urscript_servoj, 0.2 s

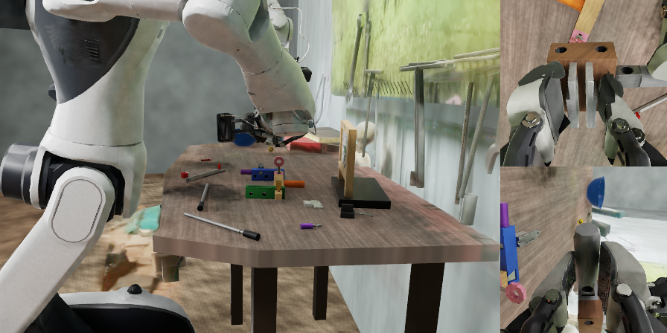R joints 1 -58 -33 -86 -107 22 -41, 338 51 165, -25 93 -28, -3 28 96, 19. L joints -51 -89 73 -98 -28 -29 -9, 416 82 187, 4 -30 -95, -97 -26 4, 25. Camera 214 -1083 336, 10 97 -24, 99 -11 0
servoj([0.0175, -1.0101, -0.5822, -1.4933, -1.8611, 0.3871, -0.7112]) # right
rq_move(215) # right
servoj([-0.8818, -1.5554, 1.2782, -1.7101, -0.4924, -0.4996, -0.1491]) # left
rq_move(203) # left

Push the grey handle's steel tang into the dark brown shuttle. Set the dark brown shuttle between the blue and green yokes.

servoj([0.0146, -1.0224, -0.5773, -1.4692, -1.8497, 0.3863, -0.7250]) # right
rq_move(255) # right
servoj([-0.8818, -1.5554, 1.2785, -1.7101, -0.4922, -0.4984, -0.1491]) # left
rq_move(255) # left
